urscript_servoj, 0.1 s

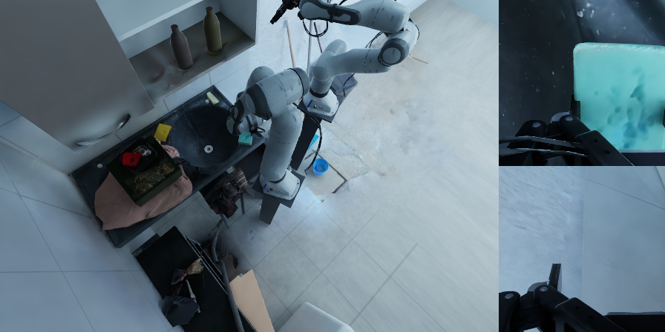R joints -5 -64 -7 -160 -2 127 -7, 353 -367 418, 52 -1 -85, 0 100 -1, 87. L joints 6 -1 -39 -169 3 166 -148, 262 135 32, -3 4 -100, -92 -39 1, 66. Camera -108 773 1307, 18 -34 -92, -88 -47 0
servoj([-0.0833, -1.1122, -0.1173, -2.7874, -0.0436, 2.2156, -0.1293]) # right
rq_move(1) # right
servoj([0.0997, -0.0112, -0.6843, -2.9536, 0.0504, 2.9057, -2.5861]) # left
rq_move(63) # left

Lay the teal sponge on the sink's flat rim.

servoj([0.1356, 0.0466, -0.6595, -2.9428, 0.2561, 2.9399, -2.7299]) # left
rq_move(182) # left
